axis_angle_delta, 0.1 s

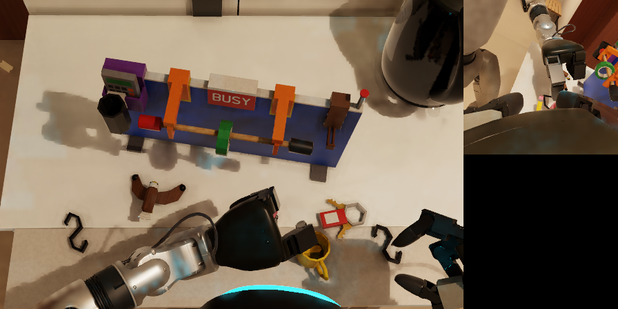R 199 -170 187, -6 94 -32, 87 21 44, 33, tips -30 63 127, -28 104 123, -56 44 54. L 254 -41 99, 54 -46 -71, -9 -86 49, 30, tips 7 67 131, 4 105 135, 43 41 59. Camera 16 30 871, 40 2 -92, 10 -100 2

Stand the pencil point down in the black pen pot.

right position: 0.0 0.0 0.0; rotation: 0.41 0.50 0.77 0.1; gripper: 3.0; thumb: 0.0 0.0 0.0; index: 0.0 0.0 0.0
left position: -0.4 -0.4 0.1; rotation: -0.61 0.35 -0.71 0.9; gripper: 2.7; thumb: 0.0 -0.1 0.0; index: 0.0 0.1 0.0; middle: 0.0 0.0 0.0
